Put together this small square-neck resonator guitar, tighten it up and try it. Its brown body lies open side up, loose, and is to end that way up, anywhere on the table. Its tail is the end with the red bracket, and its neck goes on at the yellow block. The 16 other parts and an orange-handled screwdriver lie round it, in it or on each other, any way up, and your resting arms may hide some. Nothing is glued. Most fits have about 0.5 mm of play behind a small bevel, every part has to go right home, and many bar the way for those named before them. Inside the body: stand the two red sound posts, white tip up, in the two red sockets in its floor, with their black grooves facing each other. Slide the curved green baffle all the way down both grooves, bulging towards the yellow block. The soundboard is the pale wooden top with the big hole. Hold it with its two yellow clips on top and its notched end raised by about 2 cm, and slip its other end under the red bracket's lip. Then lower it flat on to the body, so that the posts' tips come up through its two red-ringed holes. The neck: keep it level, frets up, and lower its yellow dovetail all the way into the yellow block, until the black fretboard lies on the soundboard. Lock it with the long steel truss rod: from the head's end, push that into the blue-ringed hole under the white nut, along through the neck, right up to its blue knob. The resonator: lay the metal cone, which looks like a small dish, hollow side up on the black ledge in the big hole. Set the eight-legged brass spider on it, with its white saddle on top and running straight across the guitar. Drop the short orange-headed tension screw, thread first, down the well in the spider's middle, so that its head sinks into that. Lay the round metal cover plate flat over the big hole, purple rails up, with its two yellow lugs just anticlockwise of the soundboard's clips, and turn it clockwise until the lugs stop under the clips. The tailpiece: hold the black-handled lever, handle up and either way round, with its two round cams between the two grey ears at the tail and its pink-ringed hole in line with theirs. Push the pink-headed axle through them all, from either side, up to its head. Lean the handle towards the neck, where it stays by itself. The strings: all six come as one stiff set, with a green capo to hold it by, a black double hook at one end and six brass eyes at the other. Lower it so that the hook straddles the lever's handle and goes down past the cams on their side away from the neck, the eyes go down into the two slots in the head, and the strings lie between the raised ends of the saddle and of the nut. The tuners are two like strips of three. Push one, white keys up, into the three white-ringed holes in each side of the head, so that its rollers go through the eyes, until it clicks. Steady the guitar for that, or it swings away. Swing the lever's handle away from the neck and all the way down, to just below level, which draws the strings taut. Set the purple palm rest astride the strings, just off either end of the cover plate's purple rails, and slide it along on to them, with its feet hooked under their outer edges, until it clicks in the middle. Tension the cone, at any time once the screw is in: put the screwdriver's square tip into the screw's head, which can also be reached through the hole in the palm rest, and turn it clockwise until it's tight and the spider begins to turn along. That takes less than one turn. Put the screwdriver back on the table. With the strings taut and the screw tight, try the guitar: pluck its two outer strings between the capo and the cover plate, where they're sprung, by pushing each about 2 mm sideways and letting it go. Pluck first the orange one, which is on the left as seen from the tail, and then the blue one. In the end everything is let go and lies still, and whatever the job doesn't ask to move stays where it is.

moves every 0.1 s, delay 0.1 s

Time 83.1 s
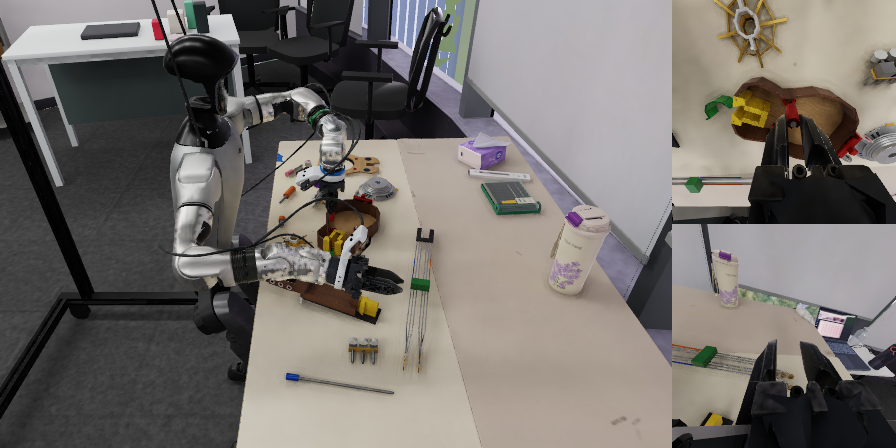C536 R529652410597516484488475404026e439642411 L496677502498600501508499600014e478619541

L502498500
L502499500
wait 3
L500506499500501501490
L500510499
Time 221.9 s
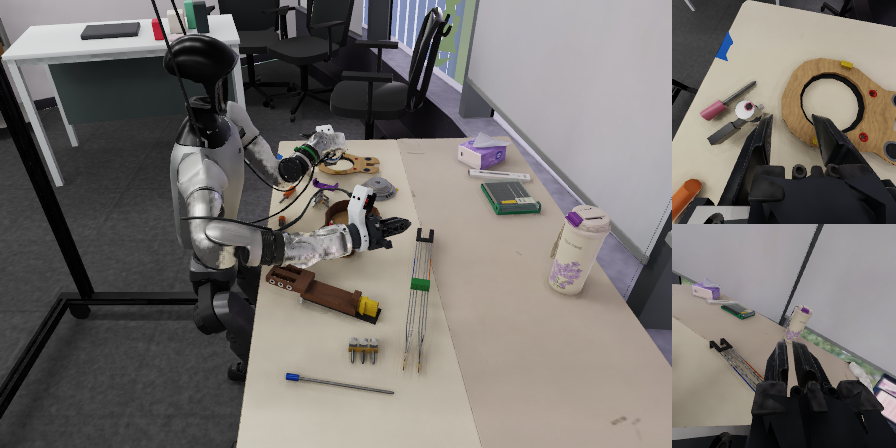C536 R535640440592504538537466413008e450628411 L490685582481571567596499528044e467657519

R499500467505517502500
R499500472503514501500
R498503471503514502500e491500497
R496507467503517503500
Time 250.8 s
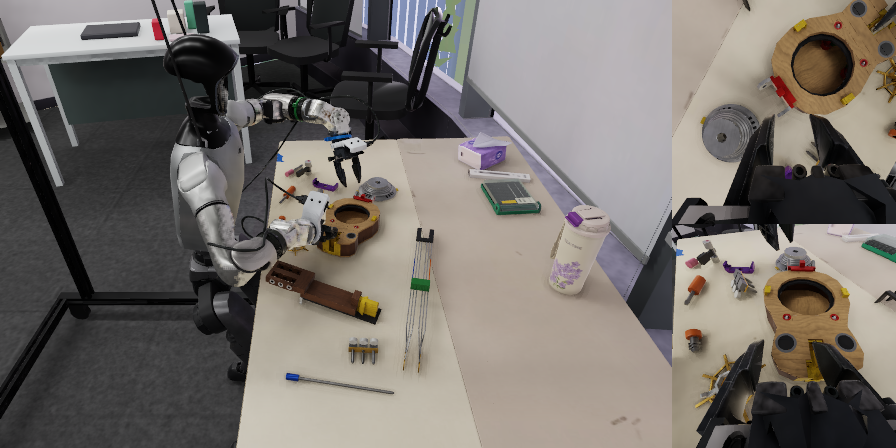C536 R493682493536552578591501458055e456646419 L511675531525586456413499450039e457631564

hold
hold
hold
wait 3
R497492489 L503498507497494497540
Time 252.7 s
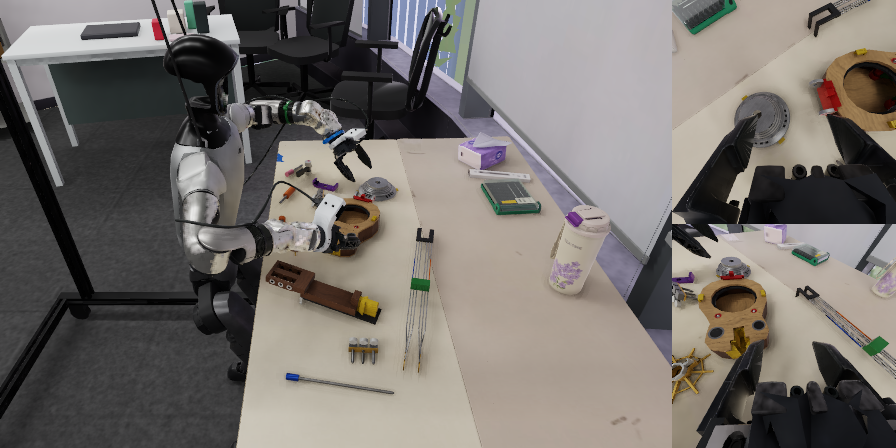C536 R509668465565548559571490430055e446630410 L519674545562568461443506418078e447638568

R525482469500514493500 L511502514495488492500
R524481467501514493500 L510504514494488492500
R524481465501515492500 L509506515494488492500
R522482467501515492500 L507507514495489493500
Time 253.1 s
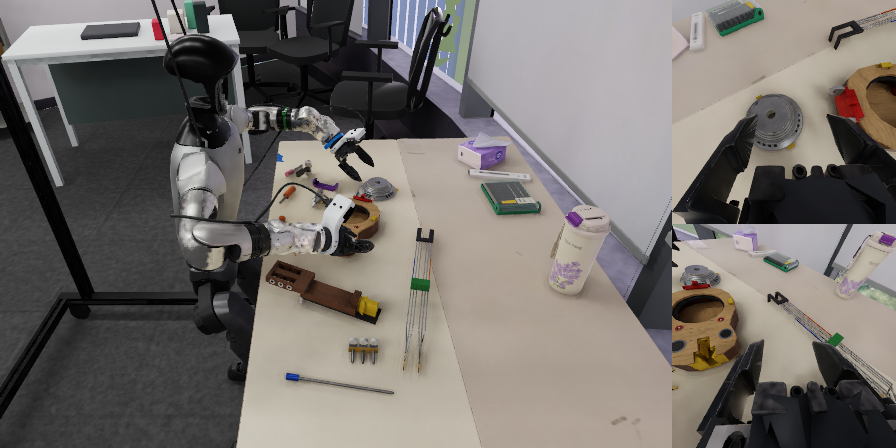C536 R517662455577543547558484420055e445627409 L523676549573559466455504411078e444643567

R520481466500515492500 L507509515495488493500
R519479463500515492500 L506513515495487493500
R517480465500514492500e494498499 L505514513495488494500
R516480464501515492500e494499499 L503507510498493496500
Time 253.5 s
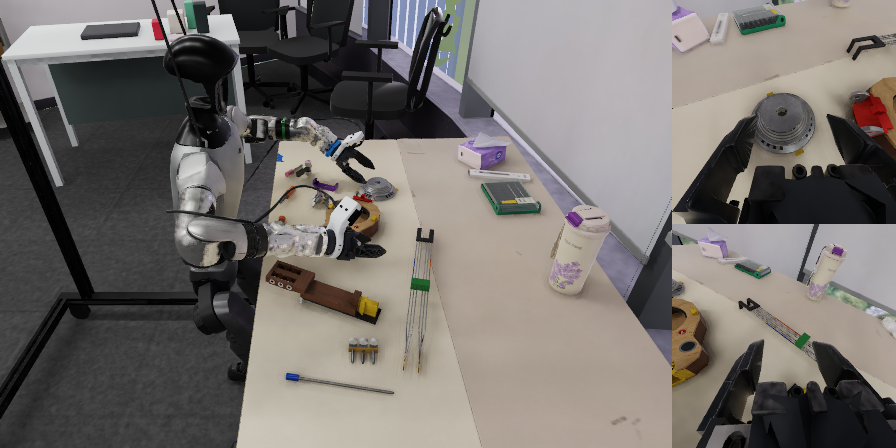C536 R522657444586537534544480412055e444625409 L525680553582551473469500405078e443648565

R516477461501516491500 L501502506500497498500
R514477464500514491500 L499501503
R512480462500515491500 L498502502
R510482458500517491500 L498502501
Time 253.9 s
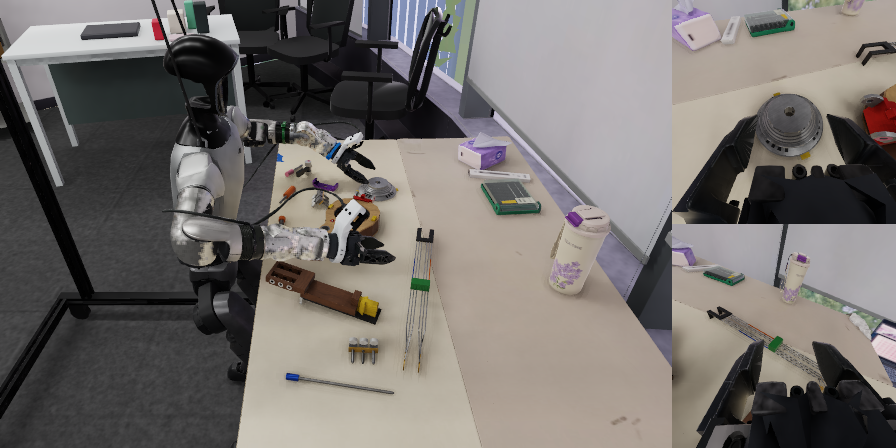C536 R526652434593529521528477407055e442624409 L526680554583549475471501404078e442649564

R508485463500515493500 L498502501
R506488464500514493500
R505492466500514494500
R504493466500514494500
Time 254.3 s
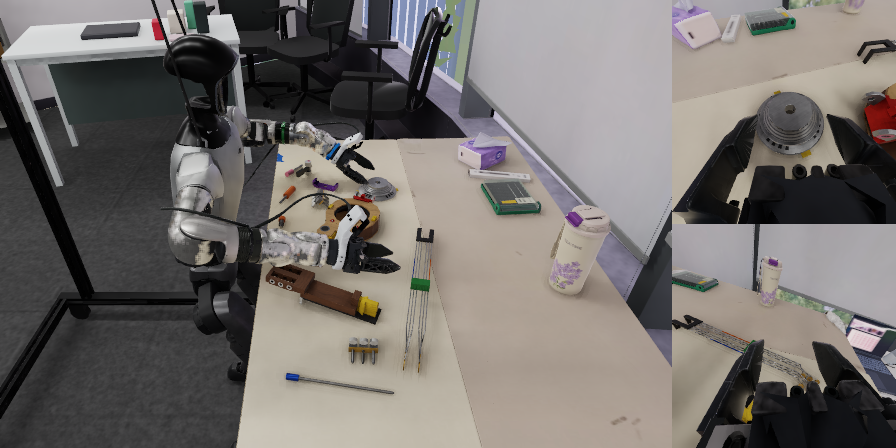C536 R528650423597523505511476404055e441624409 L525681554583550476472501404078e442649564

R504494476500510495500
R502498480500509497500
R501500481500509497500
R500501482499508497500
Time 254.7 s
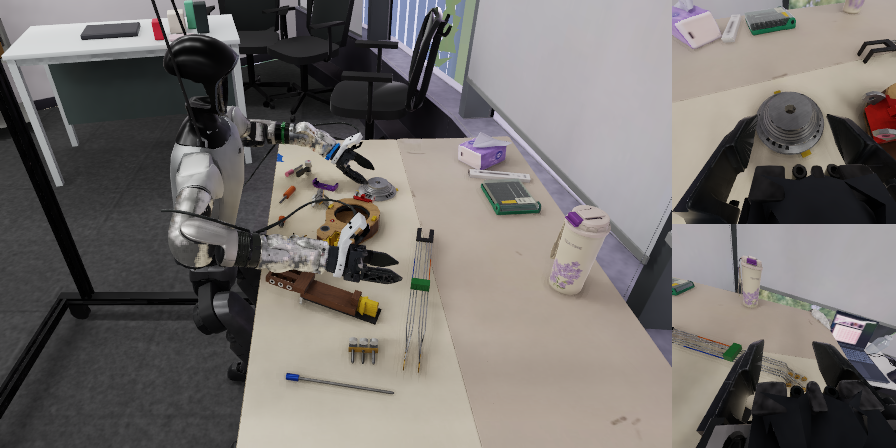C536 R528650417598520495500476403055e441626409 L525681554583550476472501404078e442649564

R500502484499507498500
R500501485498506498500
R500502485499506498500
R500501486499506498500
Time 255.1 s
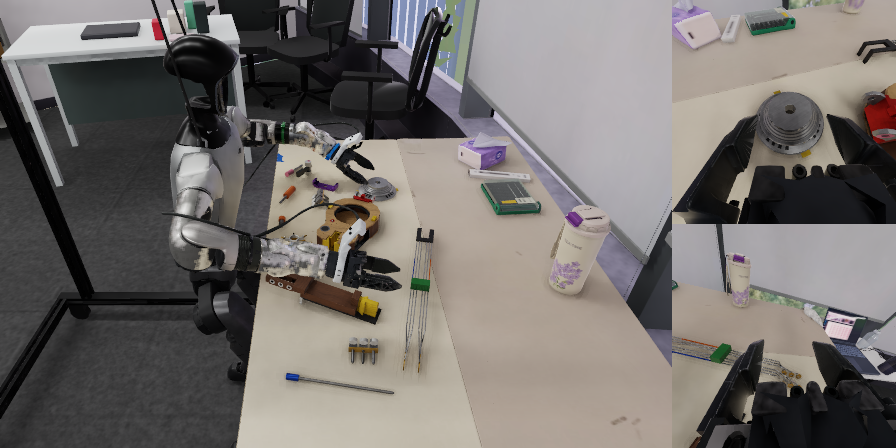C536 R528651414598518489494476403055e441627409 L525681554583550476471501404078e442649564

R500502486499506498500
R500501489499505499500
R500499492499503499500
R500497493
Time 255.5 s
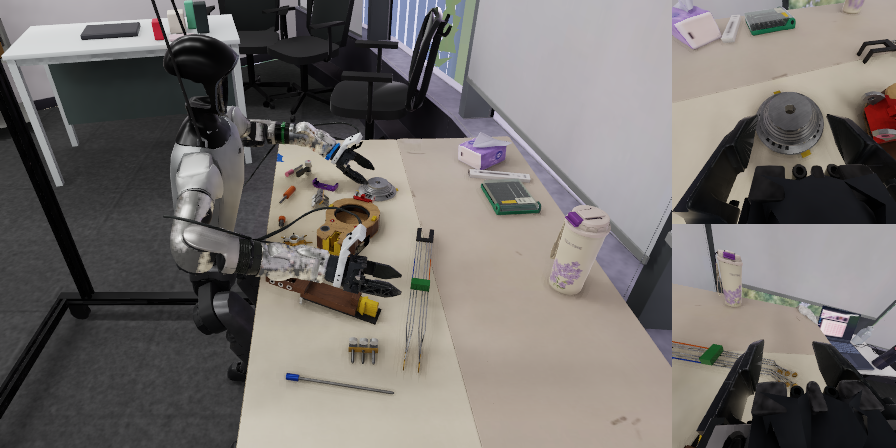C536 R528652412597517485489476403055e441628409 L525681554583550476471501404078e442649564

R500497494
R500498494
R500498495
R500497496
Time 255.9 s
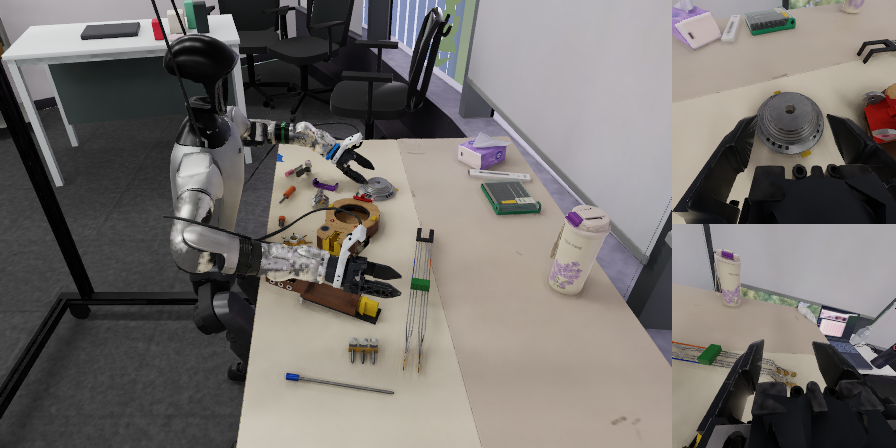C536 R528652411597517484489476404055e441628409 L525681554583550476471501404078e442649564

R500497497
R500498498
hold
hold
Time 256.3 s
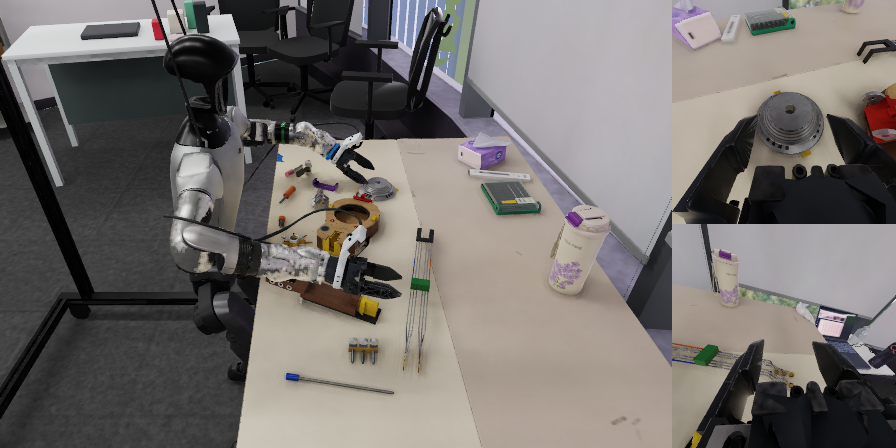C536 R528652410597516484488476404055e441628409 L525681554583550476471501404078e442649564

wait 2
L505503499499507500500
L510506499498514499500
L513510499499513499500
L510513498500509500500
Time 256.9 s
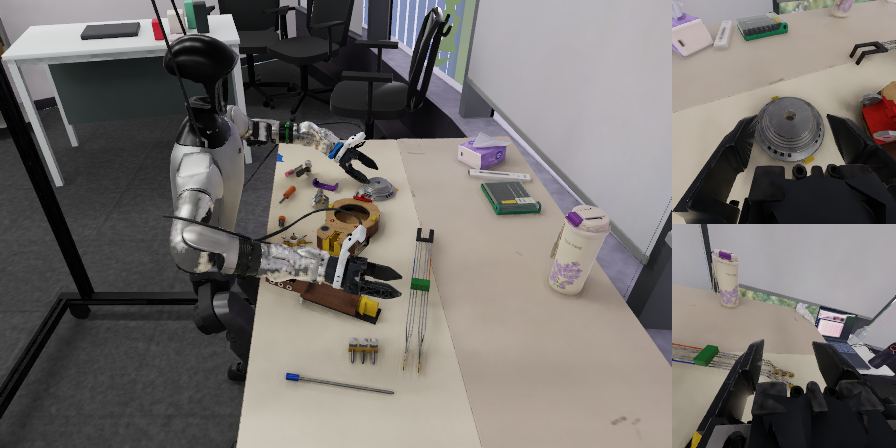C536 R528652410597516484488475404055e441628409 L529681554581547466461500408078e446649563

L508512496500506501500
L507508497500504501500
L506507496
L506506496
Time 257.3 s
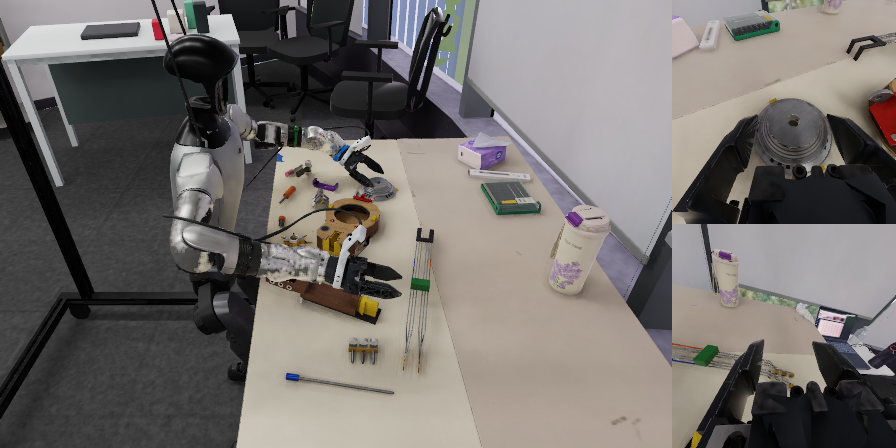C536 R528652410597516484488475404055e441628409 L531684553579548462456500410078e451650560

L507506494
L507505494
L505505495
L503503496
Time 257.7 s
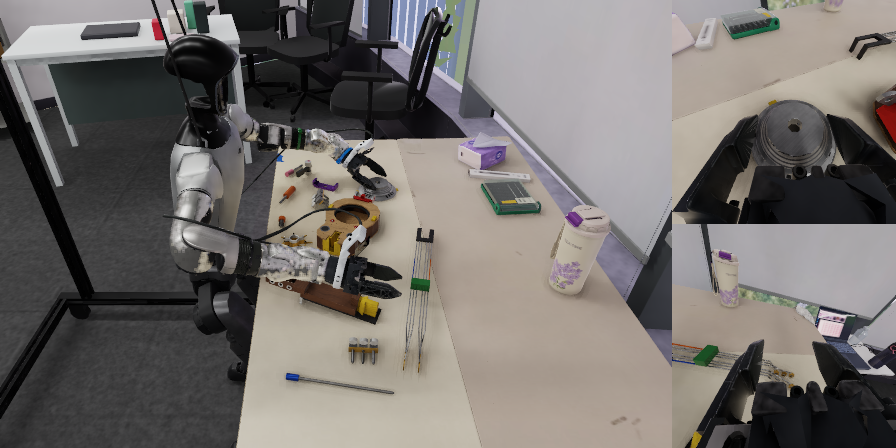C536 R528652410597516484488475404055e441628409 L533685552579548462456500410078e453650559

L502501497
L502500496
L502500496
L501500496
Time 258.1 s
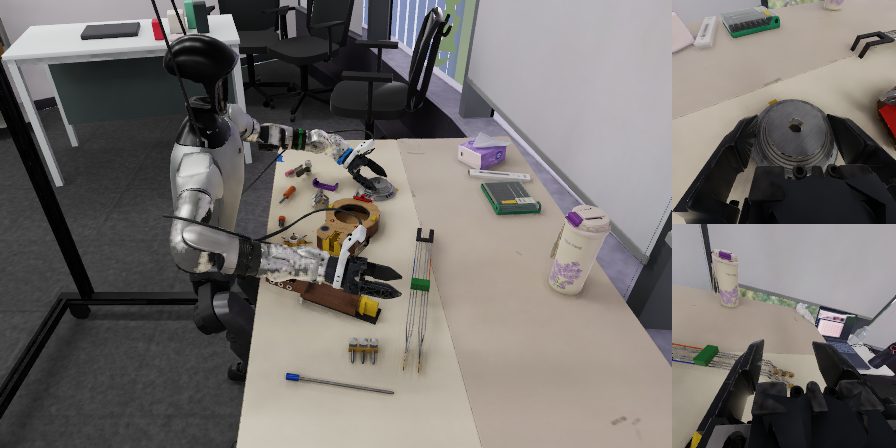C536 R528652410597516484488475404055e441628409 L533686552579548462456500410078e453650559

L501500497
L501500498
hold
hold
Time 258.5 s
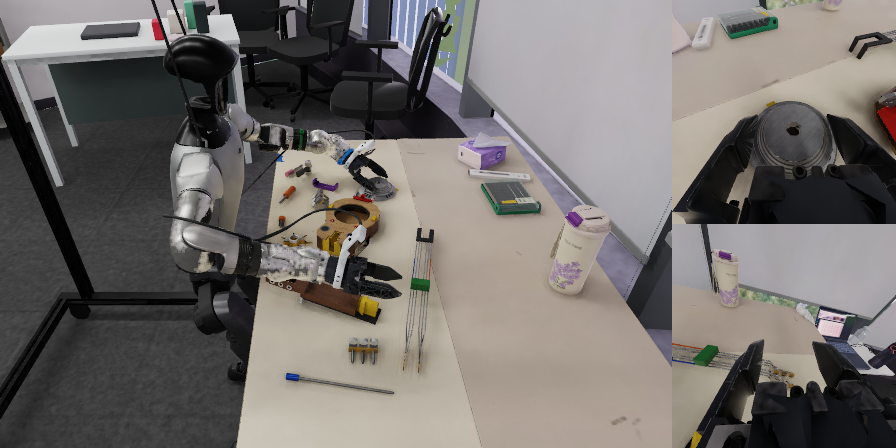C536 R528652410597516484488475404055e441628409 L534686552579548461456500410078e454650558

hold
hold
L500500500500500500463
L500500500500500500463
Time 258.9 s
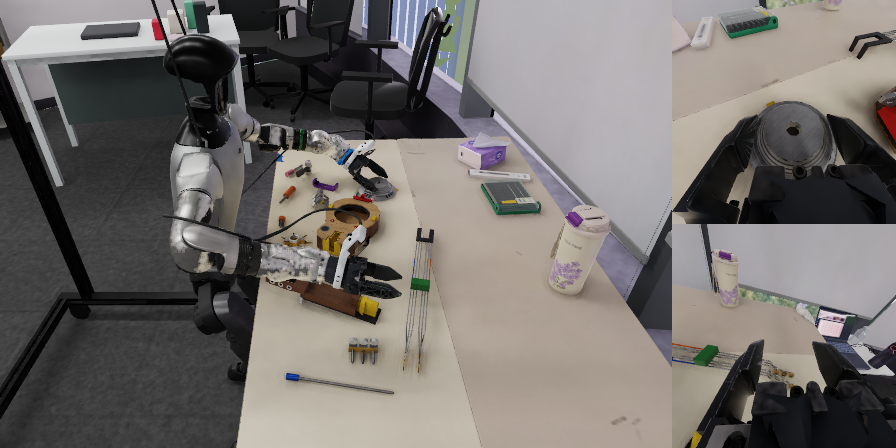C536 R528652410597516484488475404055e441628409 L534686552579548461456500410065e454650558

L500500500500500500476
L500500500500500500480
L500500500500500500480
L500500500500500500480
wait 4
R504482502497497493481 L499488497497501501490
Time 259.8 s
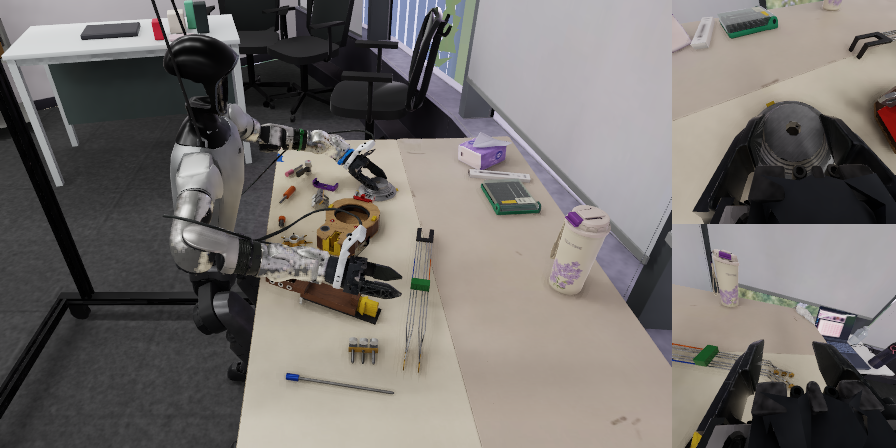C536 R528652410597516484488475404055e441628409 L534686552579548461456500410062e454650559

R508465505494494487481 L498476493494501502490
R510453508491491482489 L497469484487503503490
R509450511490490481500 L495471478482504504490
R506452513490490481500 L493476474479505506490
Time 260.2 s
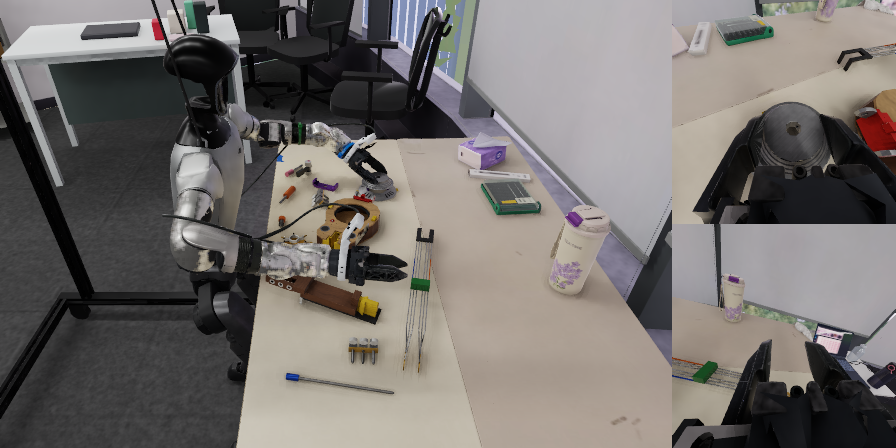C536 R531639412600498492492469405038e442627409 L533679547575547454453488412062e453648560

R504454515490489482500 L493474473479506505490
R502469511493493488500 L495480481485504503490
R500471513492492488500 L494480479485505503490
R498469517491491487500 L492479475484507503490
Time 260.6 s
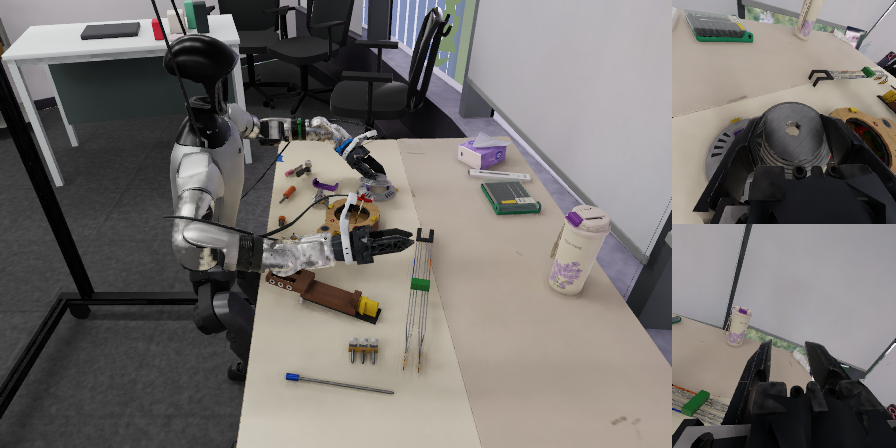C536 R532627416598482503495460409038e443627409 L530673540570541441450469419062e453647561

R496463523489488484500 L489476469480509504490
R494465525488488485500 L488475467479510504490
R492469527487487486500 L487475466479510505490
R491472528486487486500 L487476466479511505490
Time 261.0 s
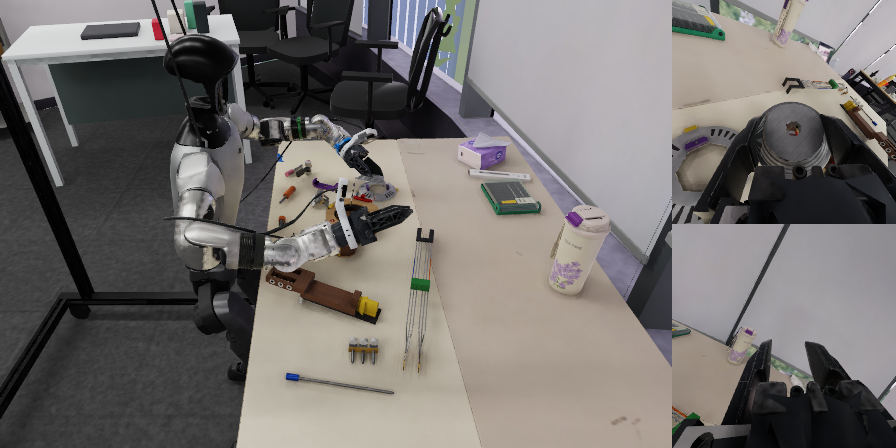C536 R530616424592467521500447415038e444627409 L526667529561530427445449433062e454647560

R489475529486487487500 L486477466479511504490
R488479530485487488500 L486477467479511504490
R486484531484488489500 L485478468479511504490
R486486532484488489500 L485479469479511505490
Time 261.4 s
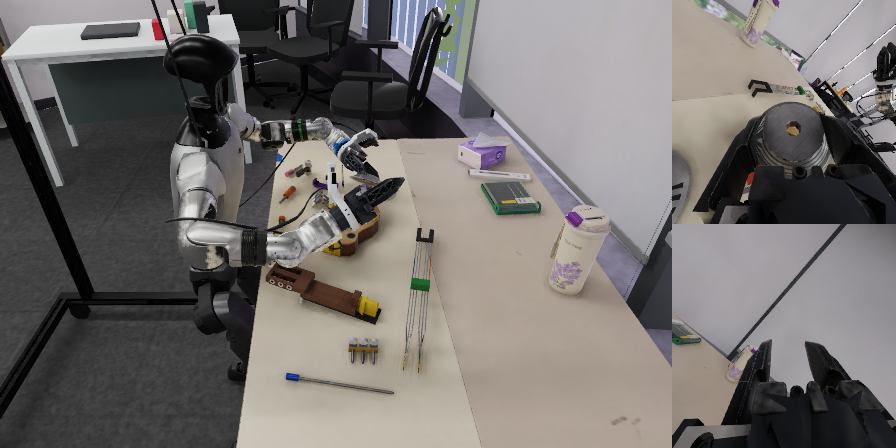C536 R526608435582460541503432427038e445627409 L522661518550515415442433454062e455649558

R485491533484488490500e504506501 L485479469479511504490
R484492532484487490500e505506502 L486479470479511504490
R484496531484488491500 L486480470479510504490
R484499532483488491500 L487481471479510505490
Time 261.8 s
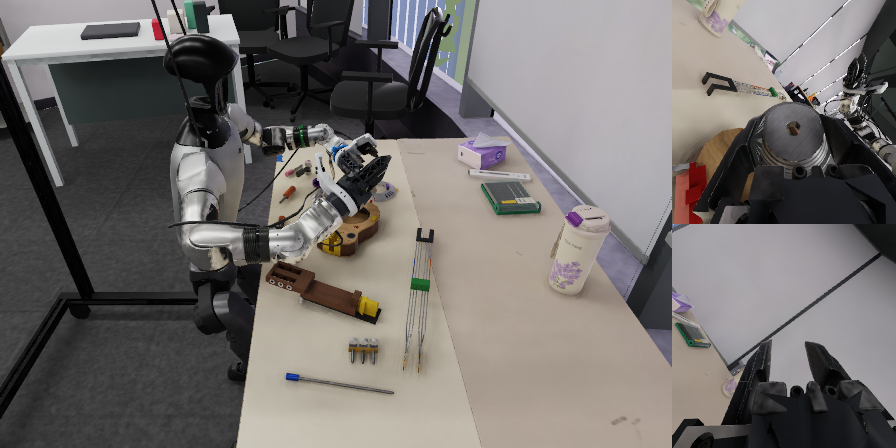C536 R521606446570462561504418444038e447628410 L517655507539497408443421478062e456653555

R484504531483488492500 L488482472479509505490
R484507531482488493500 L488484473479509506490
R484512529482489494500 L490485472478509507490
R484515529482489494500 L490487472479508508490
